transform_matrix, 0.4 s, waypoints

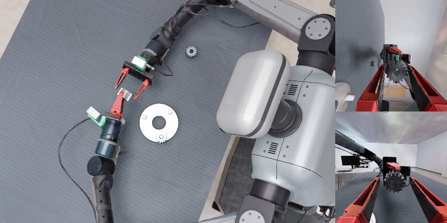R 459 15 173, 14 96 25, 99 -14 0, 59. L 464 38 175, 11 -99 0, 1 0 100, 42. Camera 237 226 1376, 6 -16 -98, -93 -37 0
right matrix: -0.036 0.990 0.135 0.459 -0.250 -0.140 0.958 0.015 0.967 0.001 0.253 0.173; gripper: 0.059
left matrix: 0.994 0.008 0.107 0.464 0.107 0.005 -0.994 0.038 -0.009 1.000 0.004 0.175; gripper: 0.042

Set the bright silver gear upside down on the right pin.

right matrix: -0.033 0.989 0.145 0.460 -0.259 -0.149 0.954 0.022 0.965 -0.006 0.261 0.175; gripper: 0.060
left matrix: 0.994 0.009 0.106 0.464 0.106 0.001 -0.994 0.038 -0.009 1.000 0.000 0.175; gripper: 0.000
